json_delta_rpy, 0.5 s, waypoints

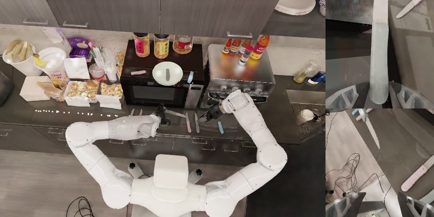R 451 -165 198, -7 62 -78, 77 -46 -44, 37. L 489 52 184, 73 -29 -62, -60 17 -78, 20. Camera -84 34 1216, 50 3 -87, 10 -100 2

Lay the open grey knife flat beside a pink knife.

{"right": {"position": {"x": -2.5, "y": -89.3, "z": -26.1}, "rotation": {"roll": -4.0, "pitch": -2.9, "yaw": -10.2}, "grip": 0.50}, "left": {"position": {"x": -16.6, "y": 41.6, "z": -41.5}, "rotation": {"roll": -10.5, "pitch": 15.5, "yaw": 27.6}, "grip": 0.00}}
